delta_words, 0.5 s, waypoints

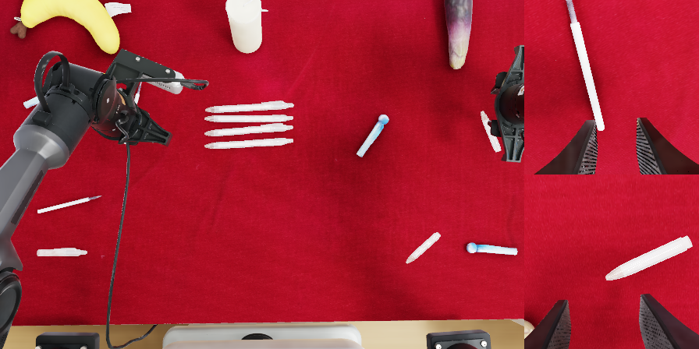R 368 785 143, 8 99 12, -8 13 -99, 42. L -215 797 115, -2 100 -4, 92 0 -38, 23. Camera 853, -1 100 5, 100 1 0

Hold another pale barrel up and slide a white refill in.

R right 6 down 8 near 17 tipnear 4 cw 16 tipleft 4 open 1 L left 18 down 11 tipaway 1 ccw 8 open 1
